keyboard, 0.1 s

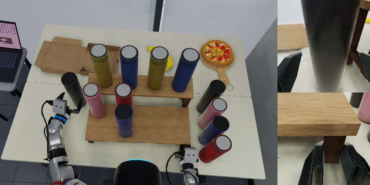R 227 1006 258, 4 29 96, 100 0 -4, 20. L -271 911 437, 28 13 95, 96 1 -28, 81. Camera 1029, 2 89 45, 100 -2 0

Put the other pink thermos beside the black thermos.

R> x20 L> r6 s7 e2
